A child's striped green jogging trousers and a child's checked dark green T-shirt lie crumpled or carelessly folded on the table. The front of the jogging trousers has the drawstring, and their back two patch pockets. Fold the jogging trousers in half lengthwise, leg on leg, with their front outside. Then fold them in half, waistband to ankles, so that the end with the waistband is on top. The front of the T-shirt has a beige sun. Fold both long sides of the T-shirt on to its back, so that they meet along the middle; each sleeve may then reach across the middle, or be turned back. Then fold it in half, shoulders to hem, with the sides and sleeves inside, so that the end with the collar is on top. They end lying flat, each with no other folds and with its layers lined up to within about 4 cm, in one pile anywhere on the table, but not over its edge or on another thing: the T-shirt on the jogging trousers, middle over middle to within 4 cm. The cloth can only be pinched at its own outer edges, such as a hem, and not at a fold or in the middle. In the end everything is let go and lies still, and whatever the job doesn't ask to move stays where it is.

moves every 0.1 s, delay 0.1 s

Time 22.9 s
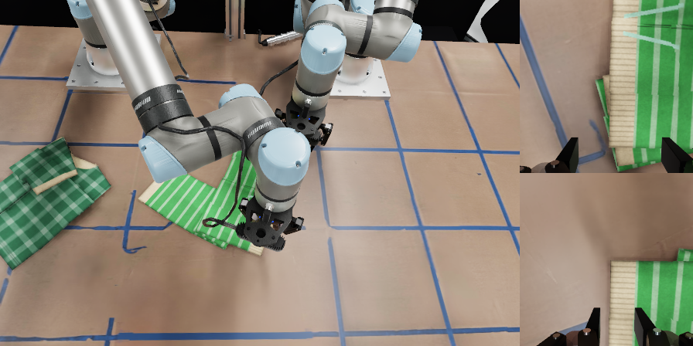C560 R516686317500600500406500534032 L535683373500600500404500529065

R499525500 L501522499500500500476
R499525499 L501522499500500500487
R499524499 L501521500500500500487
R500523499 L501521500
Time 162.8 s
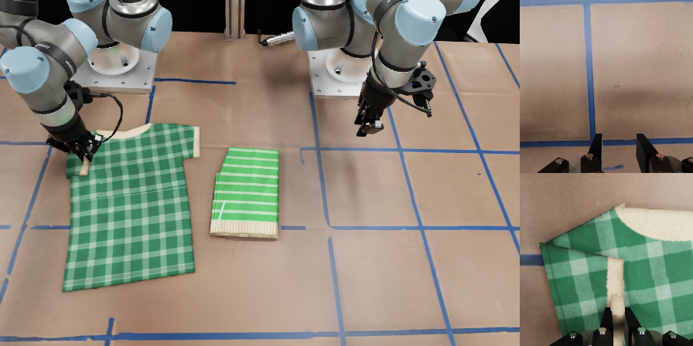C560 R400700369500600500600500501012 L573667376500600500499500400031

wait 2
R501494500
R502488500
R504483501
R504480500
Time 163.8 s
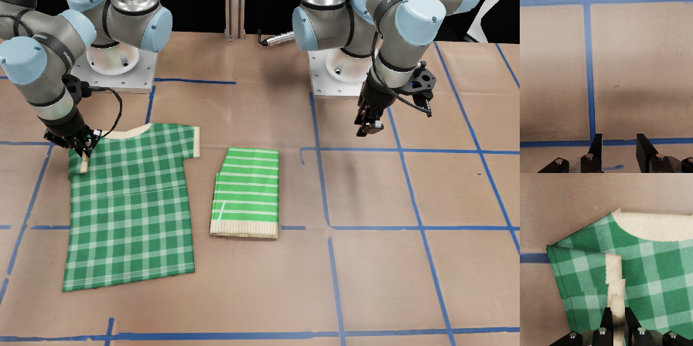C560 R401694370500600500600500501012 L573667376500600500499500400031

hold
hold
R504495500
R507490501
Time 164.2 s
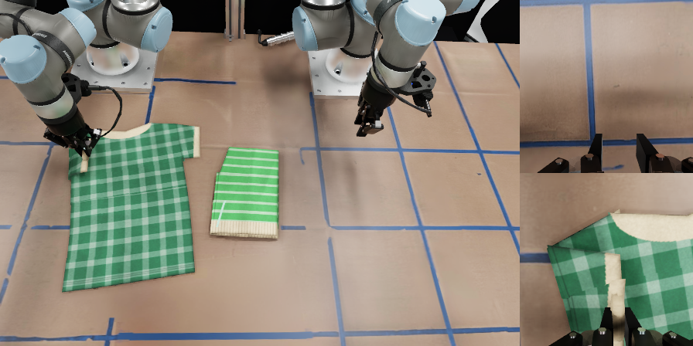C560 R401694370500600500600500501012 L573667376500600500499500400031

R510486502
R509487502
R512487502
R514487503
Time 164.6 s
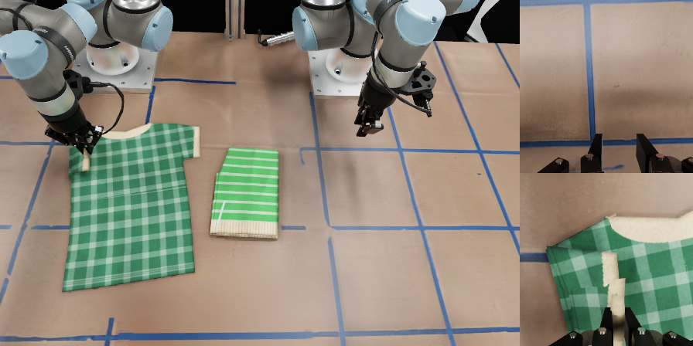C560 R403691370500600500600500501012 L573667376500600500499500400031

R516487503
R518487504
R519487504
R519487504
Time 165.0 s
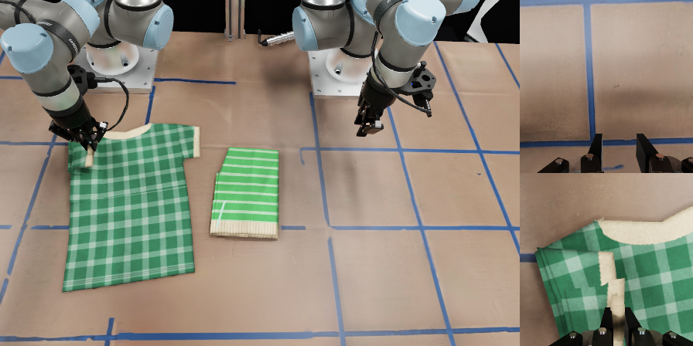C560 R407687371500600500600500501012 L573667376500600500499500400031

R515489503
R516492503
R518494504
R520496504
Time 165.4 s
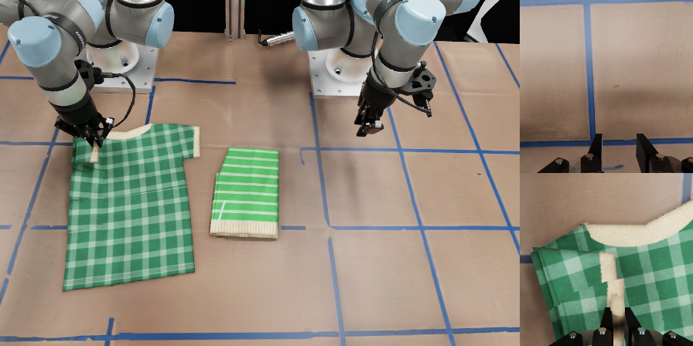C560 R411685371500600500600500501012 L573667376500600500499500400031

R522497505
R523498505
R523498505
R520498504
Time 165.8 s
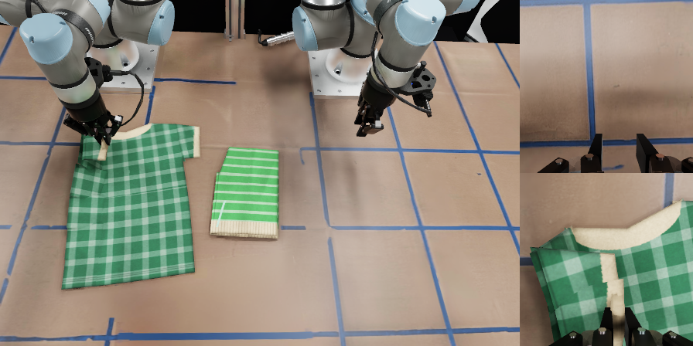C560 R417684373500600500600500501012 L573667376500600500499500400031

R519501504
R519504504
R520507504
R521509504
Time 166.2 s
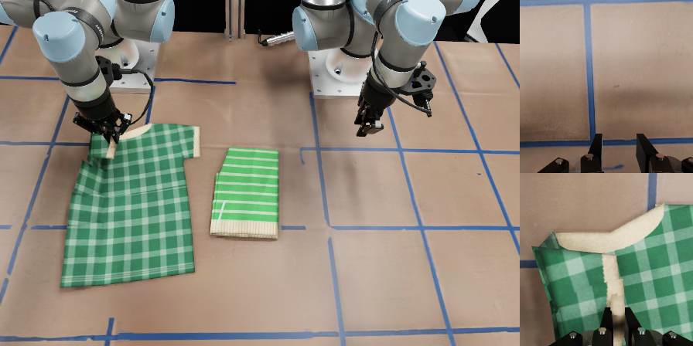C560 R421684373500600500600500501012 L573667376500600500499500400031

R522511505
R522511505
R518509505
R516512504
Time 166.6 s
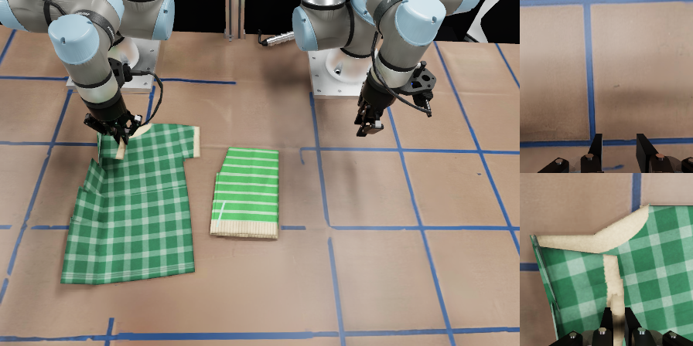C560 R427686374500600499600500501012 L573667376500600500499500400031

R514515504
R513518504
R513520504
R514521504
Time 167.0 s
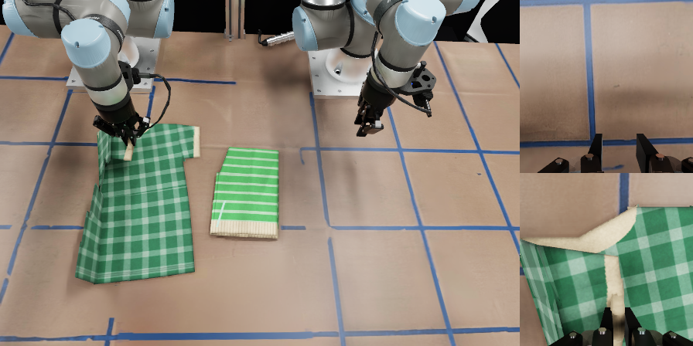C560 R430688375500600499600500501012 L573667376500600500499500400031

R513520504
R511522503
R509523503
R507524502
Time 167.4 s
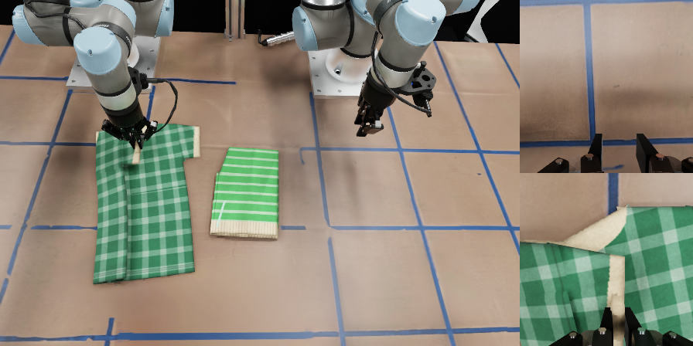C560 R433693376500600499600500501012 L573667376500600500499500400031

R505520502
R503513502501500500514
R501508501501500500510
R500503501501500500520
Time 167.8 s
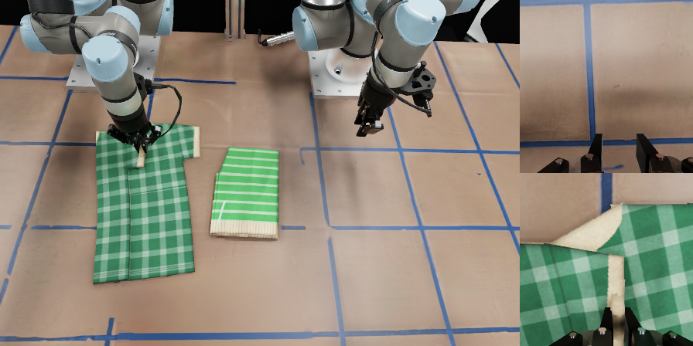C560 R435697376500600500600500501012 L573667376500600500499500400031

R500501501500500500520
R500494501500500500514
R500488500500500500509
R500482500
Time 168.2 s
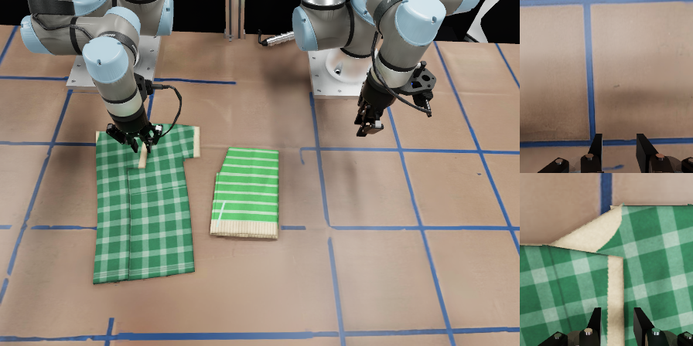C560 R435697376500600500600500501031 L573667376500600500499500400031

R500481500
R500479500
R500478500
R500477500
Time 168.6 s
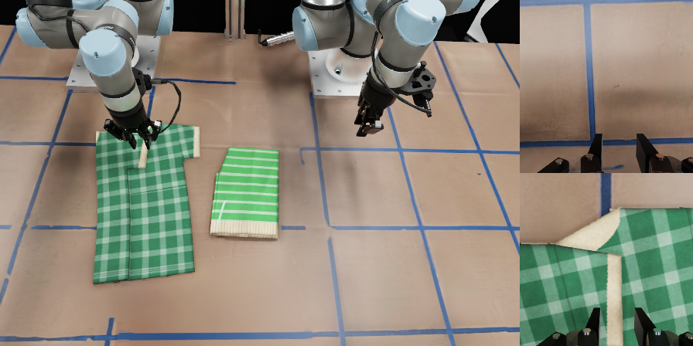C560 R435693376500600500600500501032 L573667376500600500499500400031

R499478500
R499484500
R499490500
R499495500
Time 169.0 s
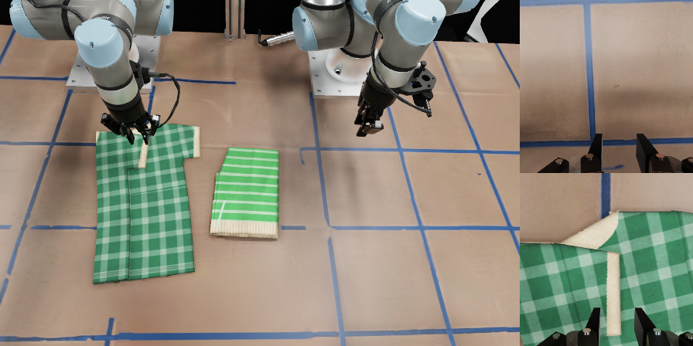C560 R435687376500600500600500501032 L573667376500600500499500400031

R500498500
hold
hold
hold
